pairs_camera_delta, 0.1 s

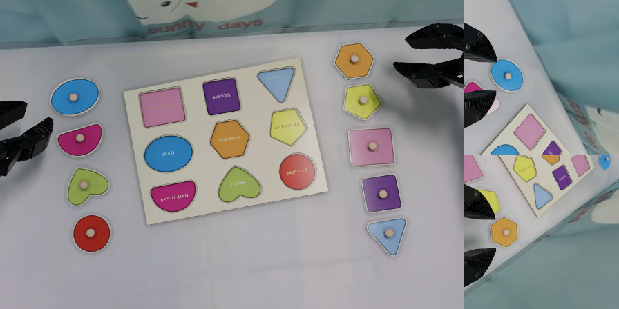R 263 -147 885, -57 -15 81, 45 -88 16, 37. L -292 -51 871, 33 -41 85, 86 50 -9, 37. Camera 952, 0 -18 -98

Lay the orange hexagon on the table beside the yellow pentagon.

R: position x=-2 y=+1 z=+0 rotation rx=+0.0 ry=-0.3 rz=-0.1 grip=+1 | L: position x=+0 y=+0 z=+0 grip=+1
